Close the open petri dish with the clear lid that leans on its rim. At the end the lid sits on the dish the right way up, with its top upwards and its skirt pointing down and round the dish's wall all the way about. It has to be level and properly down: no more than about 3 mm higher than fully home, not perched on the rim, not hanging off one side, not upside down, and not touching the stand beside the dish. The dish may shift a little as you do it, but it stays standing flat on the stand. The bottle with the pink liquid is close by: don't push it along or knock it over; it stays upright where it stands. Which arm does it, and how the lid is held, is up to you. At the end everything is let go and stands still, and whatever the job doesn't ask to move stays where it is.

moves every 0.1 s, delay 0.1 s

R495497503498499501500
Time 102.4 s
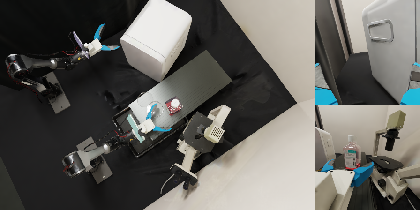C581 R517763283590503544544502410141 L438760402584501554553518417142

R489493506496497503500
R483491509494496504494
R481488510493495504494
R479488513491494505494
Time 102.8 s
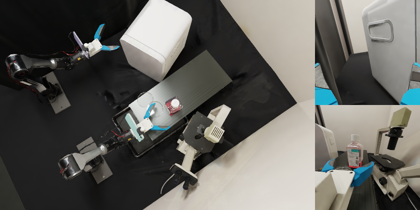C581 R513763285588509547547500412138 L438760402584501554553518417142

R477488514490493506500
R475490515488492507495
R474493515487491508500
R473497515486491508495
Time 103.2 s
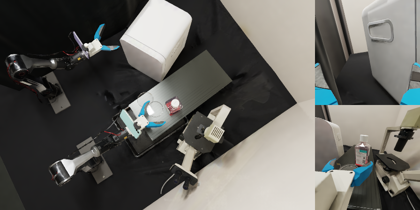C581 R505762290583523552554494416132 L438760402584501554553518417142

R471499515484490508500
R470502515483489508495
R471503514482489509500
R472503513483489509495
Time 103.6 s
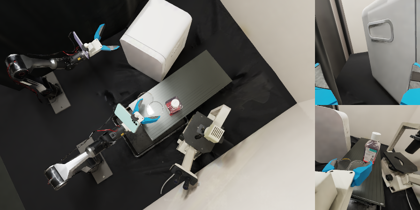C581 R496764295573541555565488425126 L438760402584501554553518417142

R475503511484490508500
R482502508488492506500
R486504506489494505500
R488505506490494505500
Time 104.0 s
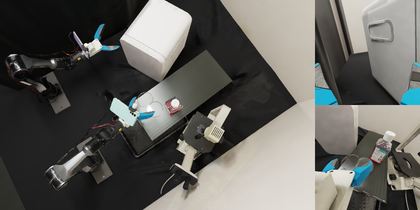C581 R488765299562556555574483434123 L438760402584501554553518417142

R489504505491495504500
R491502504492495503500
R492501503493496502494
R494500503493496502494
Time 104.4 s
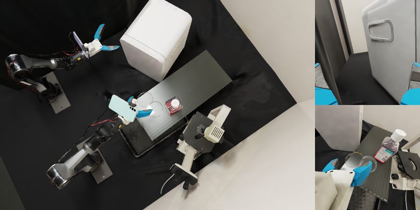C581 R484767301556564553578482440121 L438760402584501554553518417142

R494500503493496502500
R495501503493496502500
R496500501495497501500
R499499500496498500500
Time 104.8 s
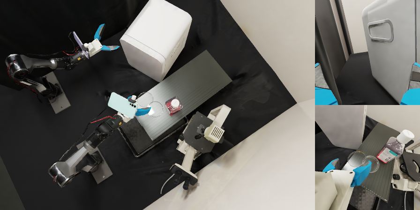C581 R481768303551569551581482444117 L438760402584501554553518417142

R501498499
R502497499
R502497499
R502496499
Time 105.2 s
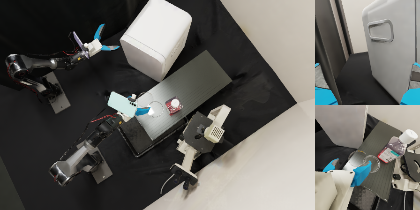C581 R480769303550570551582481445117 L438760402584501554553518417142

R502497499
R501498499
hold
hold
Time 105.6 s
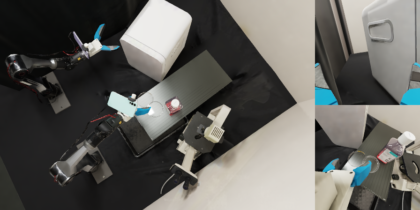C581 R481768303550570550582480446117 L438760402584501554553518417142

hold
R505503507500499499500
R510506513499498499500
R509504512
R510504513500498499500
R509504513
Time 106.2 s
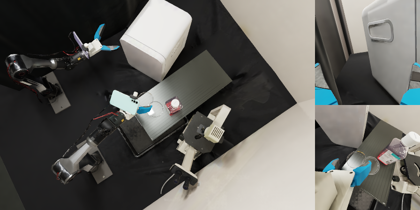C581 R483771305549572549583479448117 L438760402584501554553518417142

R509504514501498498500
R507503512
R506502510
R505501509
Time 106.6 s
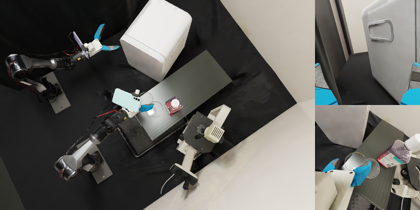C581 R485774307549572549584477450117 L438760402584501554553518417142

R505502509502499499500
R504502508
R503503506
R502503505
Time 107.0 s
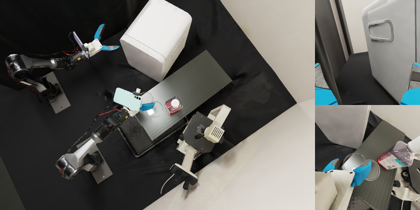C581 R486775309549572549584476451117 L438760402584501554553518417142

R501502504
R499503503
R498504502
R498504501
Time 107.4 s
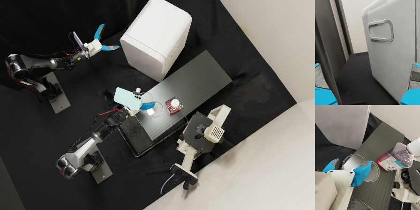C581 R487775310550571550584475451117 L438760402584501554553518417142

R499504501
R499503501
R499502501
hold
hold
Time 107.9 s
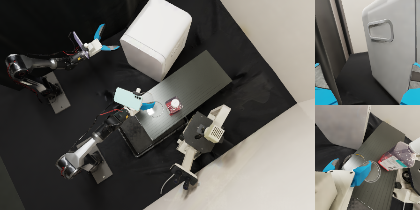C581 R486776310549571551584477451117 L438760402584501554553518417142

hold
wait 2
R500500500500500500495
R500500500500500500495
R500500500500500500492
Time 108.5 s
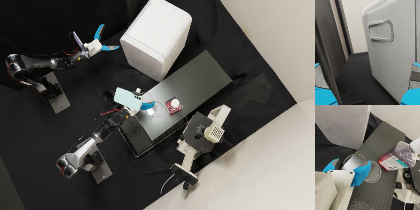C581 R486776310549571551584477451114 L438760402584501554553518417142

R500499500500500500492
R500500500500500500492
R500500500500500500492
R500500500500500500492
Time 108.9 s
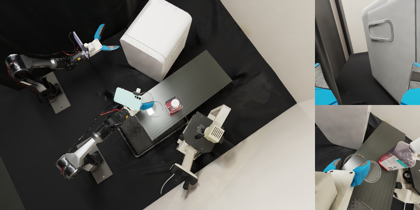C581 R486776310549571551584477451103 L438760402584501554553518417142

R500500500500500500492
R500500500500500500492
R500500500500500500492
R500499500500500500495
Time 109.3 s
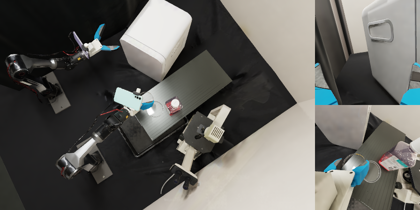C581 R486776310549571551584477451096 L438760402584501554553518417142

R500500500500500500495
R500493500500500500506
R500487500
R501480499
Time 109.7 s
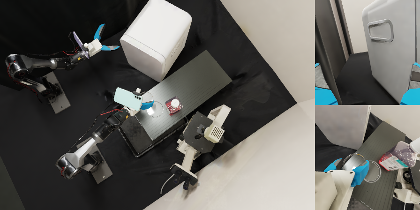C581 R486776310549571551584477451096 L438760402584501554553518417142

R502475498500501500500
R506475494501504502500
R510476490502507504500
R516484484504512506500
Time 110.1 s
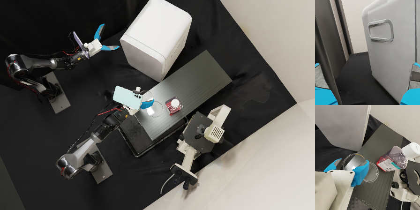C581 R487769310549571551584478450096 L438760402584501554553518417142

R520491481505515507500
R522498478505517509500
R523500477505517509500
R517499483503512507500
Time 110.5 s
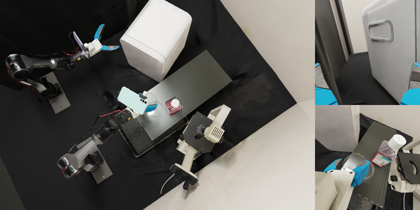C581 R493766305551572547576487437096 L438760402584501554553518417142

R515500485503511506500
R514500487503510505500
R514501487503510505500
R510500489503508504500
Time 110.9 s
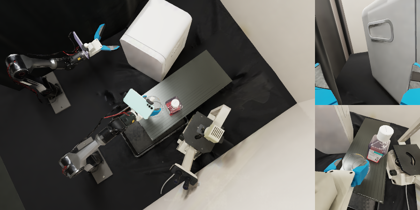C581 R498766300552573543569493428096 L438760402584501554553518417142

R508501491502507503500
R506502492502506503500
R507503492502506503500
R507504492502506503500
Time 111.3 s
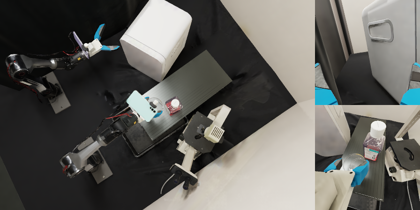C581 R501767298553574542564497423096 L438760402584501554553518417142

R506506494501505503500
R505507496501504502500
R504505497
R503503497
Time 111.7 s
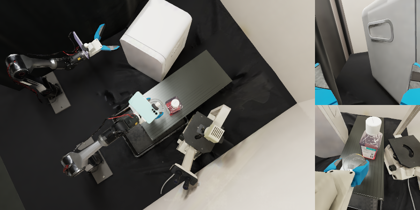C581 R502769297553575540561499421096 L438760402584501554553518417142

R503502497
R503501497
R503501497
R502501498
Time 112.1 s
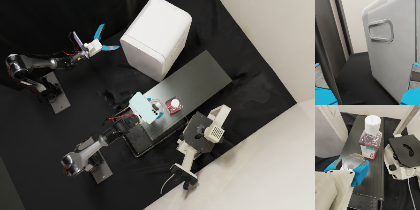C581 R502769296553575540561500421096 L438760402584501554553518417142

R502501499
hold
hold
hold
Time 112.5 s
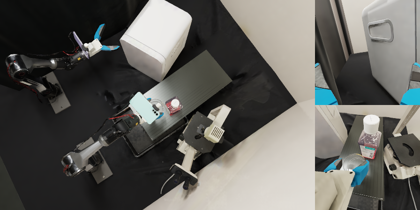C581 R503769296553575540560500420096 L438760402584501554553518417142

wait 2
R501504498499500501500
R501508496
R500511496499500501500
R499511498
R499506500
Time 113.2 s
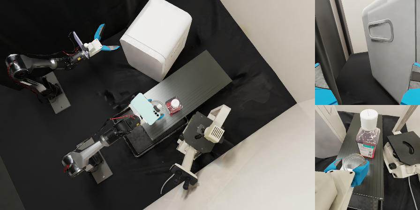C581 R503772295553576539559501419096 L438760402584501554553518417142

R498503500
R497503499501500498500
R496503498503500496500
R495503498504500494500
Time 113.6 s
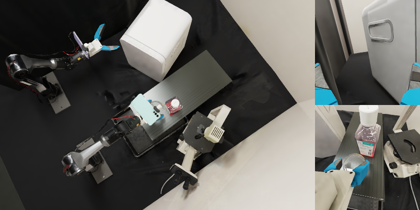C581 R503774294553575539559501419096 L438760402584501554553518417142

R495502499505500493500
R496502500505500493500
R496501501503500496500
R497500501
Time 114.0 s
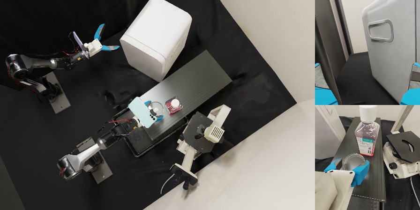C581 R503775294559569542558501418096 L438760402584501554553518417142

R497499500
R496499500
R496499501
R496499501
R497500500
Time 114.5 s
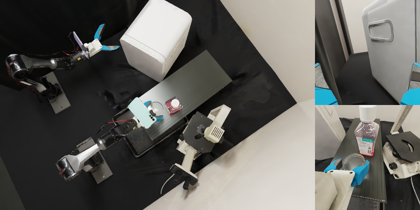C581 R503775294560568542557501418096 L438760402584501554553518417142

R497500500
R498500500
hold
hold
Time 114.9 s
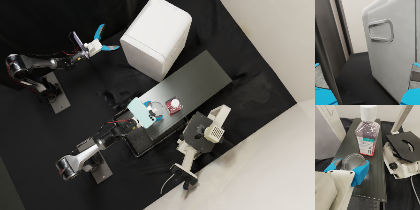C581 R502775294560568543558501418096 L438760402584501554553518417142

hold
R500500500500500500516
R500500500500500500516
R500499500500500500511
hold
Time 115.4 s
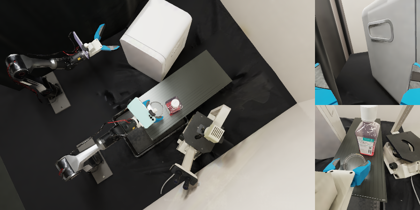C581 R502775294559568543558501418111 L438760402584501554553518417142

hold
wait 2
R500495500500500499507
R499491499500500499507
R494483496500500500509
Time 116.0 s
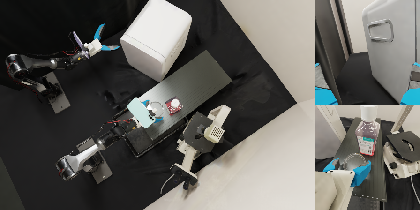C581 R502775293559568542558500419116 L438760402584501554553518417142

R491475493501500500506
R485469489501500499508
R481467486501500499505
R480472485501500499507
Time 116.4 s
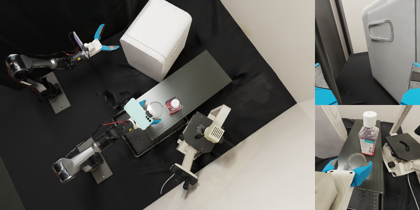C581 R498769291559569543558500419126 L438760402584501554553518417142

R481477485501500500505
R488486491
R494493495
R500497499
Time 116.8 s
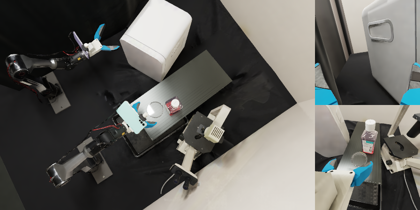C581 R492762287559568543559500419131 L438760402584501554553518417142

R502497500
R502497500
R502496500
R502497501
R501498501
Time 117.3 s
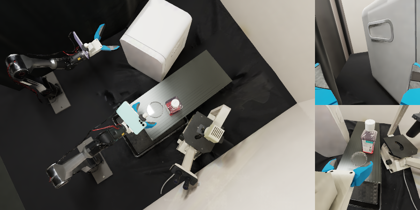C581 R492761286559568543558500419131 L438760402584501554553518417142

hold
hold
hold
hold
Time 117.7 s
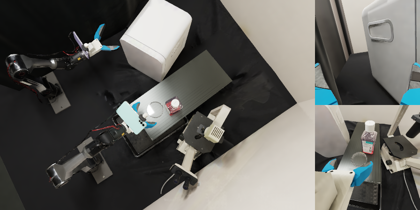C581 R492761286559568543558501419131 L438760402584501554553518417142

hold
hold
hold
hold
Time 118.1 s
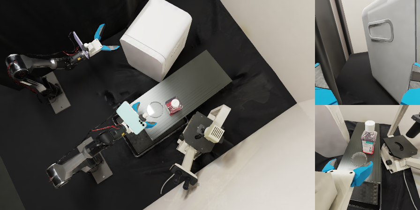C581 R492761286559568543558501419131 L438760402584501554553518417142

hold
hold
hold
hold
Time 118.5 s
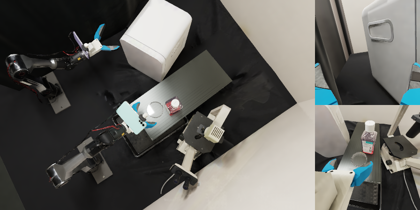C581 R492761286559568543558501419131 L438760402584501554553518417142

hold
hold
hold
hold
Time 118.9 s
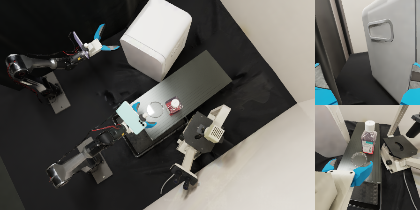C581 R492761286559568543558501419131 L438760402584501554553518417142

done
